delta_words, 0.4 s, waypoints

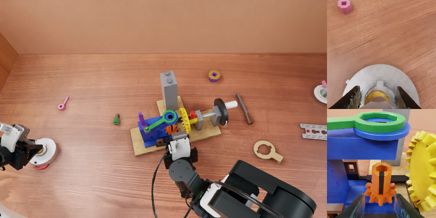R -6 675 274, -22 25 94, 97 -1 23, 30. L -477 679 261, 35 72 60, 87 0 -50, 35. Camera 754, -5 87 49, 100 6 0

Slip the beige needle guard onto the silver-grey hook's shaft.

R down 1 tipaway 0 close 1 L right 1 down 6 tipright 1 open 1
